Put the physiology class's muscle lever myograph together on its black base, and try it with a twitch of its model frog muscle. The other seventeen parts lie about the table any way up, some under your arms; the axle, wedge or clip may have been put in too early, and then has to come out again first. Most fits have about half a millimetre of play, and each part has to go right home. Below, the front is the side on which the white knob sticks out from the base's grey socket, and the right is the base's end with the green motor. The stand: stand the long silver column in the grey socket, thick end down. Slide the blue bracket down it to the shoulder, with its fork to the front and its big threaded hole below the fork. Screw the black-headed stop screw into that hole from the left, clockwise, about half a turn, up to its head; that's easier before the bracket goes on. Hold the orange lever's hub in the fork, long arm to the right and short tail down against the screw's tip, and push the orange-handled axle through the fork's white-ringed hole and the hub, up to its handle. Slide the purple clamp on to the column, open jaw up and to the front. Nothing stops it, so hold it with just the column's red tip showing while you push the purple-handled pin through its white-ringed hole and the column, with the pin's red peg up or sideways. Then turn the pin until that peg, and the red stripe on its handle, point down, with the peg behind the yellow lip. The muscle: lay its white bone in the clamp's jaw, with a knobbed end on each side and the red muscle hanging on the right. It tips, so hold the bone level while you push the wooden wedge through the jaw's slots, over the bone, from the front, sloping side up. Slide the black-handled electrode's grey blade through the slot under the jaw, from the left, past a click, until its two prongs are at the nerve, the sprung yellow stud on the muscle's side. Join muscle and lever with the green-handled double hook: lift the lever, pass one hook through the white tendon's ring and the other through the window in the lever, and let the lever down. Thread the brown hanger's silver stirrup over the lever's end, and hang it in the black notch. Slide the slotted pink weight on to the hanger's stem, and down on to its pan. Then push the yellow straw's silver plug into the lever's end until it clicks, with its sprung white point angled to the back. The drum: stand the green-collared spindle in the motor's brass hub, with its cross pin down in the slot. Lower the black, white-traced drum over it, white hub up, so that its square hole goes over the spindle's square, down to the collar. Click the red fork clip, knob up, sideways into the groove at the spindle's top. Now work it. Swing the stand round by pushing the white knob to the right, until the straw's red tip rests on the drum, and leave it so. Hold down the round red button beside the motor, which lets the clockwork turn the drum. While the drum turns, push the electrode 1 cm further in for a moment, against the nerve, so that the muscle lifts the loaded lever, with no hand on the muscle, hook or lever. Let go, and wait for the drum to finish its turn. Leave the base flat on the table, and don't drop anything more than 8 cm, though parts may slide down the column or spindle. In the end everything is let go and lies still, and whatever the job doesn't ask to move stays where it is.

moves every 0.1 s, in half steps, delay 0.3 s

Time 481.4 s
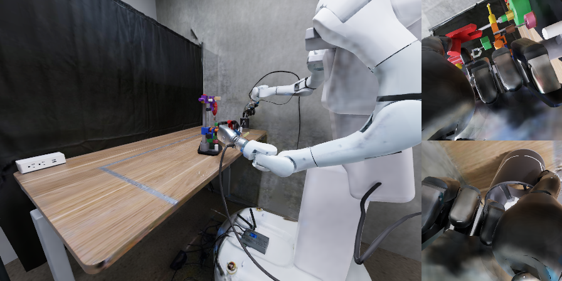C515 R577545608495600493498493400081e658479525 L522527441526474593409525533012e607512337

R454484481497486502490
R457484479497486502490
R448482468495480503490
R436474464495478503490
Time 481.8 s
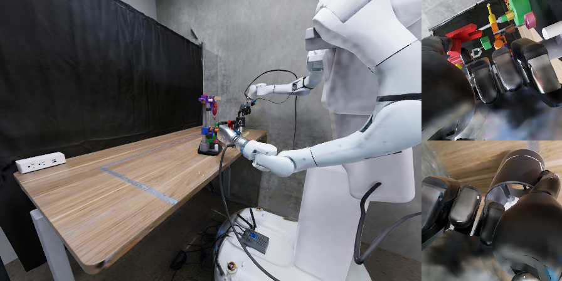C515 R567542603495599489509489401081e655479526 L522527441526474593409525533012e607512337

R455480476497486502490
R457478475498486504490
R450476467496482505490
R439470460496478505490
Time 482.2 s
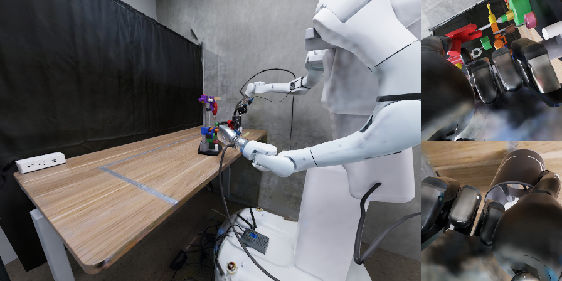C515 R557539597495599485521486403081e652478528 L522527441526474593409525533012e607512337

R458478474498484504490
R460476473498484504490
R453472465498482504490
R443464460498478504490
